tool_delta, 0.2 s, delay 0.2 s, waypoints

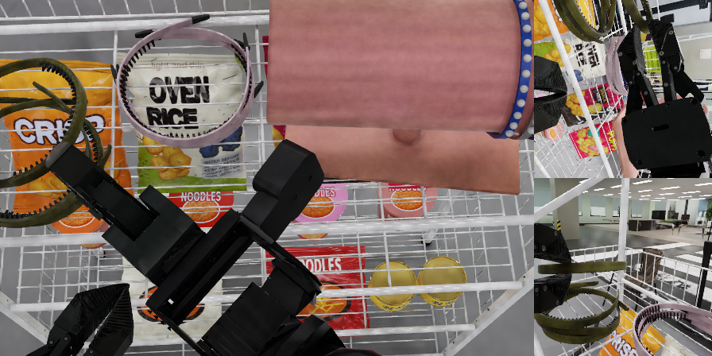R -179 656 282, -70 30 65, 28 95 -13, 12. L -134 735 178, 44 34 83, 88 0 -47, 0. Camera 772, 0 93 37, 100 0 0

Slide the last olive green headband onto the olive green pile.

R500513504503498511488 L500500500499500501500
